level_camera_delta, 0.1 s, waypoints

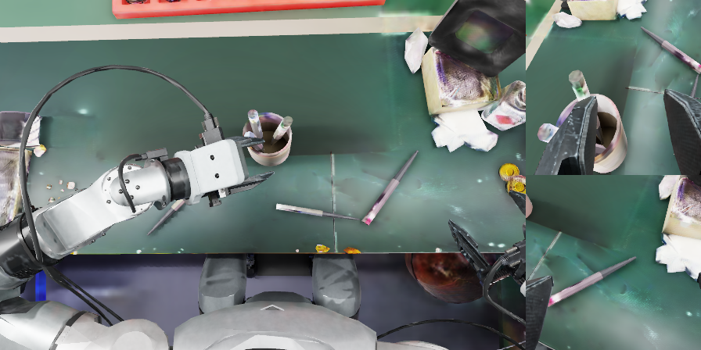R 267 510 10, -33 59 74, 91 0 41, 82. L -23 496 79, 83 49 28, 25 12 -96, 36. Camera 701, -4 99 11, 100 4 0

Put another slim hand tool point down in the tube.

R500500500 L510520470495506515500
